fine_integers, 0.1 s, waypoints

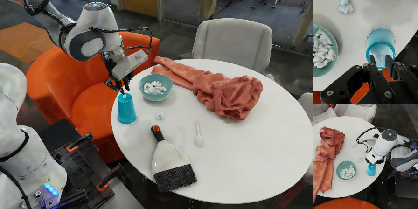R 410 92 162, 18 0 -98, -98 -3 -18, 24. Camera 28 -496 701, 51 54 -67, 72 -69 -1
40962,9202,16235,-21627,20981,-1989,2424

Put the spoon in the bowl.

44654,4077,15878,-20483,22314,-1568,2511
